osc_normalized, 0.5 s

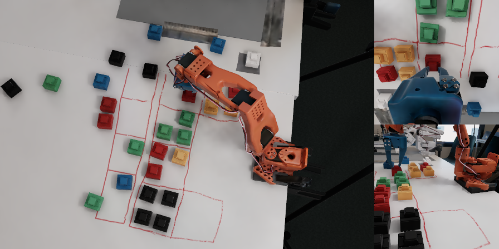R 204 -133 37, -2 -2 -100, 100 -3 -2, 16. Camera 150 212 896, 4 -29 -96, -99 -15 0

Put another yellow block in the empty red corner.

[-0.126, 0.008, 0.143, -0.002, -0.002, -0.007, 0.52]
